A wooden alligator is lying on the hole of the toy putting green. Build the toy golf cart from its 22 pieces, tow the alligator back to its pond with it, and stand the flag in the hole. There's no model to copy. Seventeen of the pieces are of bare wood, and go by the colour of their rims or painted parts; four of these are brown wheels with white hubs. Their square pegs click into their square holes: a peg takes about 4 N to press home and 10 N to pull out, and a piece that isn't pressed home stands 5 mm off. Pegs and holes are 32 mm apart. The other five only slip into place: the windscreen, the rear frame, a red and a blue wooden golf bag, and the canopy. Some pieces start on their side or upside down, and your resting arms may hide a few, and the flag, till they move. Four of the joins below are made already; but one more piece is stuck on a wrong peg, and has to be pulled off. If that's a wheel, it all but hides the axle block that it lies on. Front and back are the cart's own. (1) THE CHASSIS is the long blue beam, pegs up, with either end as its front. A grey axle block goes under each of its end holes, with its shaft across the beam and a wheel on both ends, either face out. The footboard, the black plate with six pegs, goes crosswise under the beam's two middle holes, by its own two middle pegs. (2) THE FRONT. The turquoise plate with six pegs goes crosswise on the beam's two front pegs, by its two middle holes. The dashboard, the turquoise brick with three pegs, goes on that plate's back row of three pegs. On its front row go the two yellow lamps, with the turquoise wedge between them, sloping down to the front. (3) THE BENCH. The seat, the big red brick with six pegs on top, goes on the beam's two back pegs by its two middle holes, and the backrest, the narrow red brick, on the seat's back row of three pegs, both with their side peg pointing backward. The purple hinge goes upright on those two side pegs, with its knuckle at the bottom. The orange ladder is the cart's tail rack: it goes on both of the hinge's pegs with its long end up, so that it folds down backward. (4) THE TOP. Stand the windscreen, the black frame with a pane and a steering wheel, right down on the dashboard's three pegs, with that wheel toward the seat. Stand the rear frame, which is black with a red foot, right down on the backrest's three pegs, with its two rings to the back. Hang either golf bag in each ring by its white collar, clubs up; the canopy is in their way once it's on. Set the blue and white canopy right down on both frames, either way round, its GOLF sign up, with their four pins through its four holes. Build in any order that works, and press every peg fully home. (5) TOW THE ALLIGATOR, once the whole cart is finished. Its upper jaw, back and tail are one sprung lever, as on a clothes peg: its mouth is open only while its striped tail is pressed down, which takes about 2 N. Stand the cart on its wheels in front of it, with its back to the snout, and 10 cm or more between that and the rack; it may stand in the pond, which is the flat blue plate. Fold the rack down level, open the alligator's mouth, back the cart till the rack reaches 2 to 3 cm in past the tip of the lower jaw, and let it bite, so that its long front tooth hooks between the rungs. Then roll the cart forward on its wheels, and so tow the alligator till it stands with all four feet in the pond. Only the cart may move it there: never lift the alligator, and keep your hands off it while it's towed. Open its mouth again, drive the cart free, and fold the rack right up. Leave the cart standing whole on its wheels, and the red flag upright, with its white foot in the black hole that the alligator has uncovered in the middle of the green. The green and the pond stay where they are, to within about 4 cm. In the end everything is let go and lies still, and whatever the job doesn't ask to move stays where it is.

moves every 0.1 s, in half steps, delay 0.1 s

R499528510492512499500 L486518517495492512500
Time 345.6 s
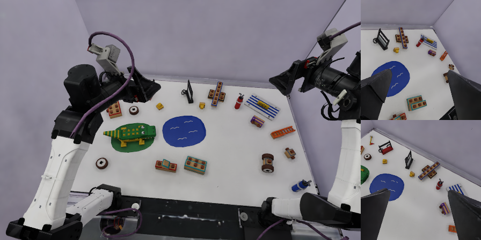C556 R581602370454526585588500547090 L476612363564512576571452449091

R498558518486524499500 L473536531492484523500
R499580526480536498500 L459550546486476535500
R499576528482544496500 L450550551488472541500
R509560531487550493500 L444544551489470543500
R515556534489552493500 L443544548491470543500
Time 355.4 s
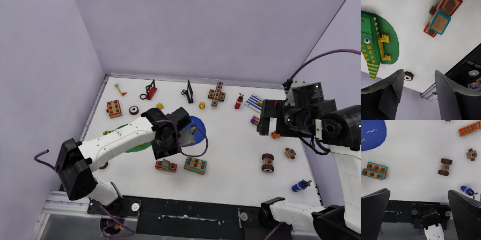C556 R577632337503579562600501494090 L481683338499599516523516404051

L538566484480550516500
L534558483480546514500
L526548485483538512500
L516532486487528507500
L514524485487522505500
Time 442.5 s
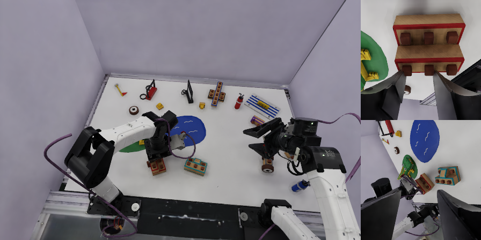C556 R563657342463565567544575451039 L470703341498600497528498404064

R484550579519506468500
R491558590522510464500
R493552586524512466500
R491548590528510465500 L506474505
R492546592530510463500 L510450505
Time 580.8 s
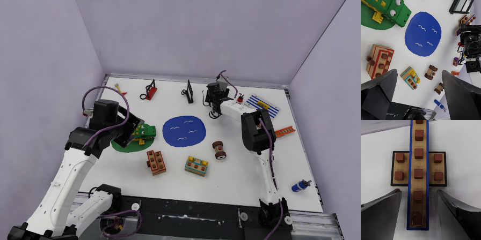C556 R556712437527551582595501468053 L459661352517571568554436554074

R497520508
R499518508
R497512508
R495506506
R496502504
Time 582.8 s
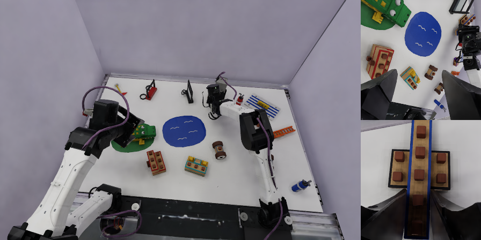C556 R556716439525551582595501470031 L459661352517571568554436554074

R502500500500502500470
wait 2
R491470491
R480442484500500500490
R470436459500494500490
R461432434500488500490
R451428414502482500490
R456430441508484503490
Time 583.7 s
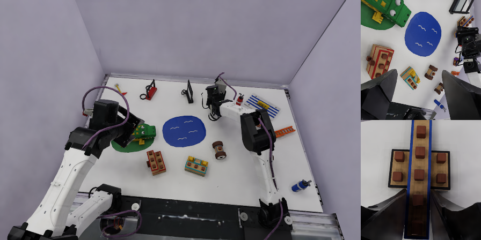C556 R554714430524555580596498473031 L459661352517571568554436554074

R463432446512482505490
R474436443514478505490
R480442422512472503490
R475438447514476505490
R475432453517472508490
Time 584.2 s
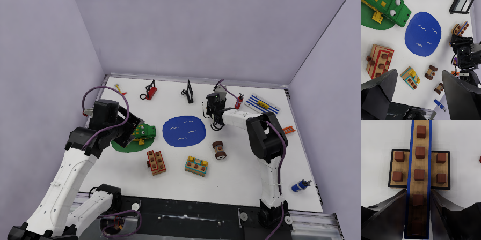C556 R552712415517557580598496482031 L459661352517571568554436554074

R481436452517470508490
R496450425514466505490
R493450449514474505490
R502450458515472506490
R512452459517472508490
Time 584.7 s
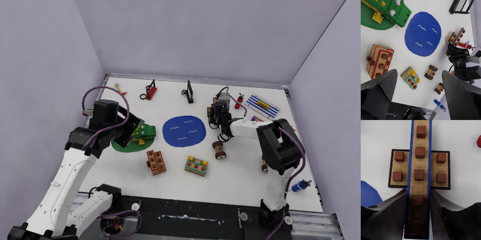C556 R552709403504556582600499496031 L459661352517571568554436554074

R529464437514468505490
R522464458514474505490
R523462470515474506490
R525466476517472506490
R534476463514470503490
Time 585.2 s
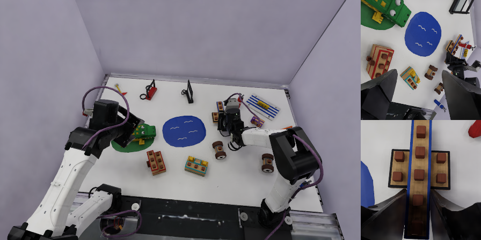C556 R560709392494557582600500507031 L459661352517571568554436554074

R532474467514474503490
R520476486516478504490
R506482499518480504490
R500490502516482504490
R498494502514484503490
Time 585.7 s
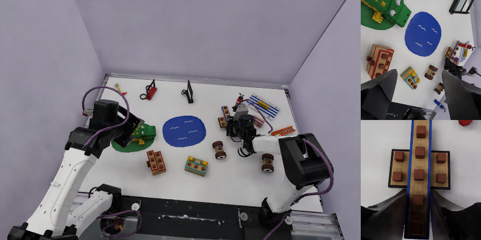C556 R568710388488556582599501514031 L459661352517571568554436554074

R500498502512486503490
R502502500510488503490
R500508498508488501490
R500510498506490501490
R498508498506490501490
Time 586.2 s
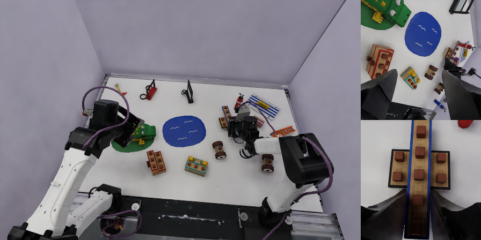C556 R570712388486554583599501517031 L459661352517571568554436554074

R496504498506490503490
R494498497506492503490
R492496497506492503490
R490496497506492501490
R490496497506492501490
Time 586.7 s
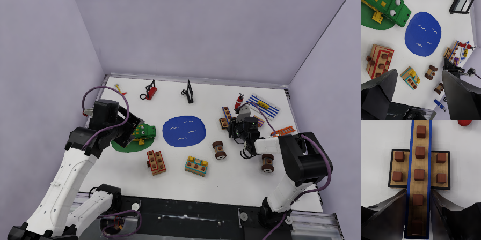C556 R570713388485554583599501517031 L459661352517571568554436554074

R490496497506492501490
R492496499506494501490
R494496499504494500490
R496496502
hold
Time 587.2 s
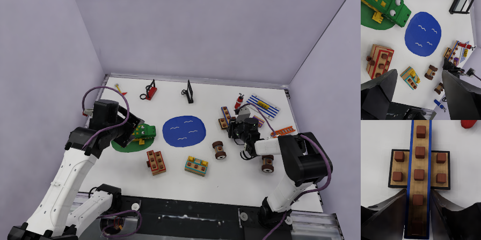C556 R569712388482551584598501521031 L459661352517571568554436554074

hold
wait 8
R504508498
R504514498500498500490
R504516498
R500516498
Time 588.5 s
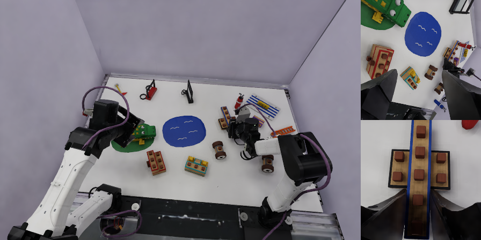C556 R570714387482552583598501521031 L459661352517571568554436554074

R498512502
R495504506
R496502504
hold
hold
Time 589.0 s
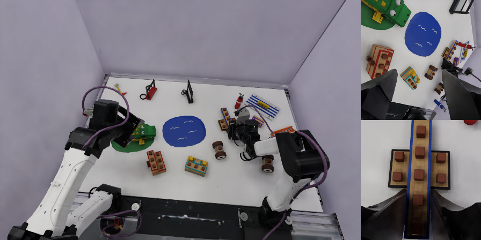C556 R570715388481551584598501521031 L459661352517571568554436554074

hold
R498500500500498500540
R498500500500498500540
R498500500500498500540
R498504498498500500523
R500506498496500500520
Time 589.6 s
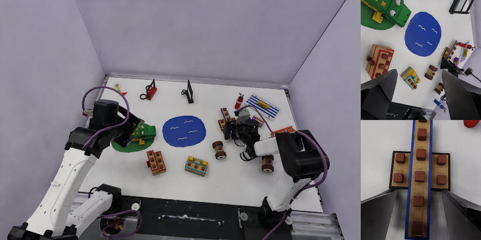C556 R570715388480550584597501522078 L459661352517571568554436554074

R500506498496500500513
R502506498
R500506498
R500504498
R500504498
hold
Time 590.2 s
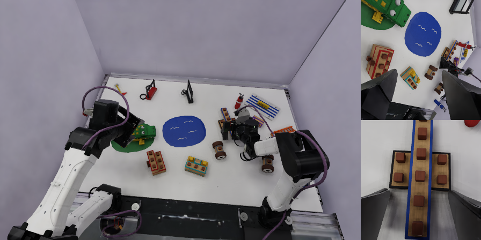C556 R570715388480551584597501522090 L459661352517571568554436554074

hold
R503468492
R504436484
R506418485498512504500
R505408492497522510500
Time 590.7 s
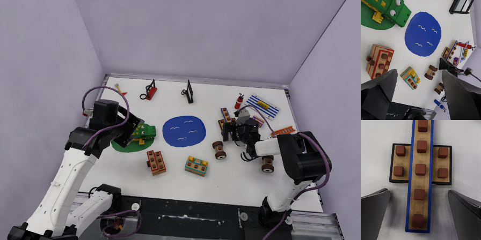C556 R570711385481554582598501522090 L459661352517571568554436554074

R504436500489536513500
R506468501478546516500
R504486498474550515500
R508488497474554517500
R512486499476556518500
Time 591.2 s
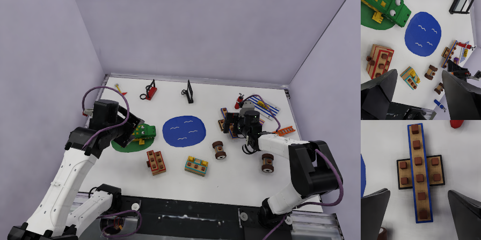C556 R570703387493560580600510502090 L459661352517571568554436554074

R512490497476558516500
R510496497474558515500
R511504493472556515500
R511506491470558515500
R513504489472558513500
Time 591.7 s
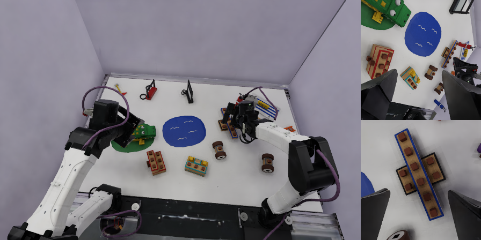C556 R571700389508570571594518472090 L459661352517571568554436554074

R511504489472558513500
R511506487473556511500
R511506487473556511500
R512506485473556511500
R512504485473556511500
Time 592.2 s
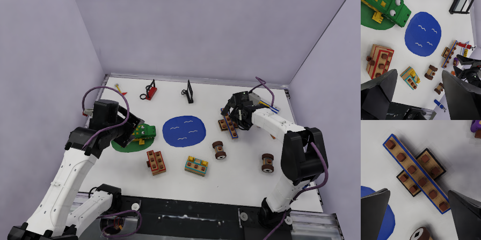C556 R571699391518581556580521443090 L459661352517571568554436554074

R512506483471556509500
R514506481471558509500
R516508480469558507500
R519508476469558507500
R519508476469556507500
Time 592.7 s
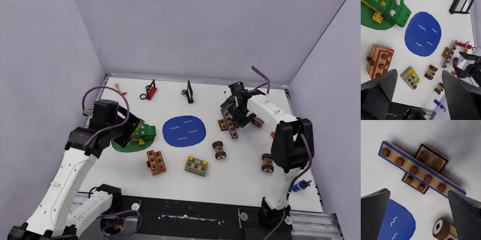C556 R569699393523590537559518421090 L459661352517571568554436554074

R519508474469556509500
R517508474469556511500
R513514473467556511500
R509518473467554513500
R507516469473540507500
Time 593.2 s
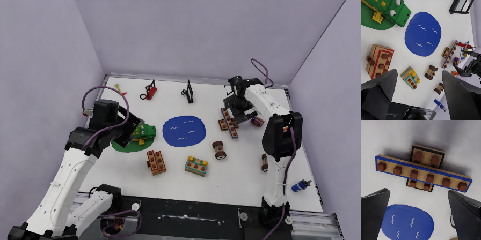C556 R570700396524595518532510406090 L459661352517571568554436554074

R508510463477528504500
R508502463484516498500
R505496472490512497500
R506498481492508497500
R506498483492506497500
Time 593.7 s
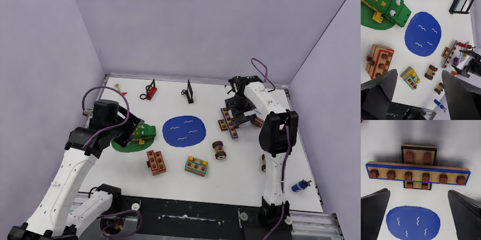C556 R570702393523597509522504402090 L459661352517571568554436554074

R506498485494504497500
R503498490
R505502494
R504502498
hold
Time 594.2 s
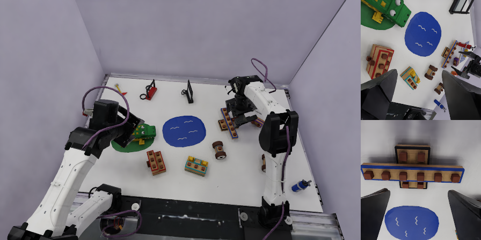C556 R571701391523597506520502402090 L459661352517571568554436554074

hold
R504518500500502498500
R506530501
R506540501
R506536505
R503532510
R503530512
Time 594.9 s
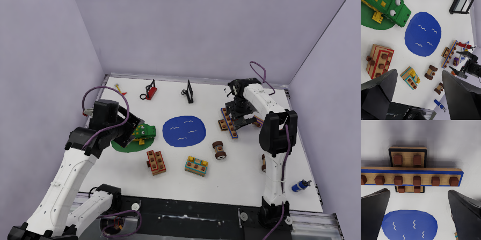C556 R571705390524597505519500402090 L459661352517571568554436554074

R503534508
R503536506
R503536506
R501534506
R501528506
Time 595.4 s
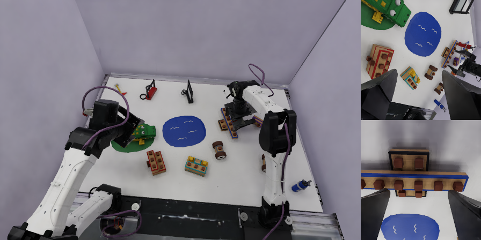C556 R571709391524597505519501402090 L459661352517571568554436554074

R504524504
R504518504
R504516502
R504514502
R504514502
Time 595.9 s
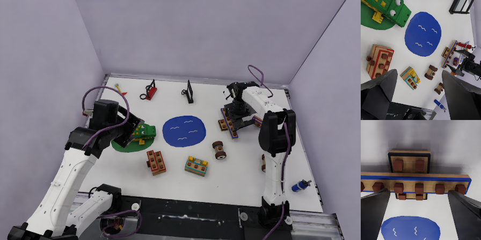C556 R571710391523597506519501402090 L459661352517571568554436554074

R502512502
R502508502
R502506502
hold
hold
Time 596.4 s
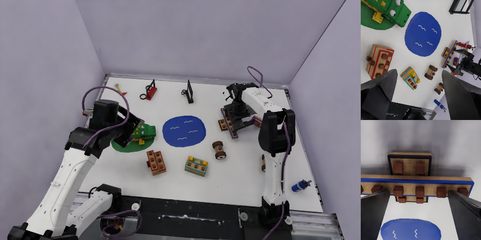C556 R571712391524597506519502402090 L459661352517571568554436554074

hold
hold
R502500500500500498460
R502500498498500498460
R500500500500500498460
R500500500500500498460
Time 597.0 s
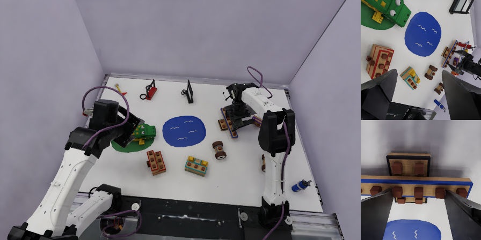C556 R571712391524597506519501402077 L459661352517571568554436554074

R502500500500502498460
R504500500500502498460
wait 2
R505468492500496500490
R508438485500490500490
R518428462500474498490
R525420438500458498490
R530416423502446502490
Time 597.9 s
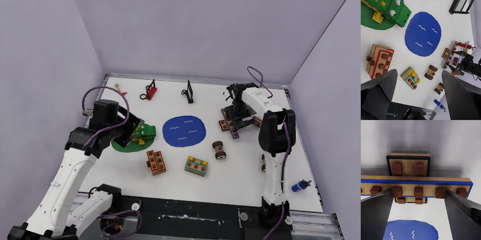C556 R573710386526596503524497403077 L459661352517571568554436554074

R528416428508438505490
R524426440511434507490
R520440444511432507490
R516450443511430509490
R514454443511430511490
